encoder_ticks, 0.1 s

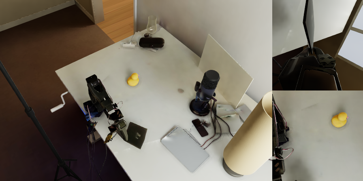R joints 86 -16 48 0 19, 16 -278 107, 4 -84 -53, 30 -50 81, 3. Camera -221 -714 1097, 33 51 -79, 84 -54 1
3029,1865,2598,2045,2262,3

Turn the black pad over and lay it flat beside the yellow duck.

2930,1792,2574,2155,2407,0
